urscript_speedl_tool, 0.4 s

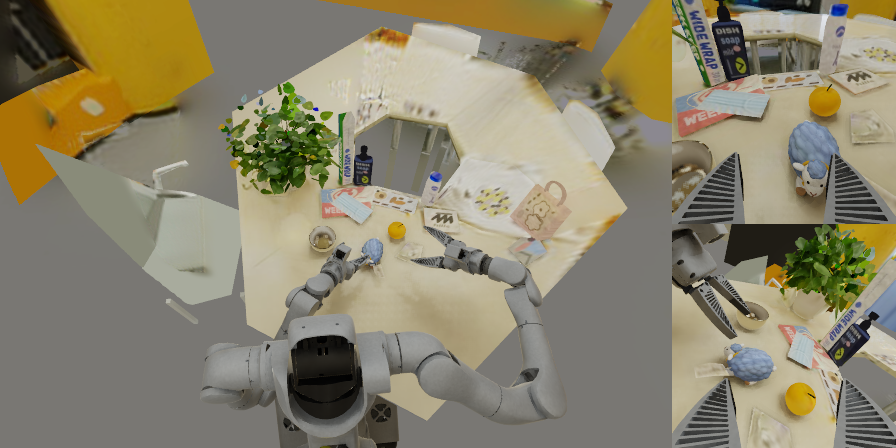R 279 1127 584, -67 49 56, 38 -42 82, 117. L 48 1216 602, 40 59 71, 87 1 -49, 97. Camera 1325, -2 86 51, 100 2 0

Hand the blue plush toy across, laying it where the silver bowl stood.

speedl(in_tool([0.001, 0.000, 0.000, 0.00, 0.00, 0.00]), a=5) # right
rq_move(5) # right
speedl(in_tool([0.001, 0.100, 0.005, 0.04, 0.00, -0.01]), a=5) # left
rq_move(17) # left
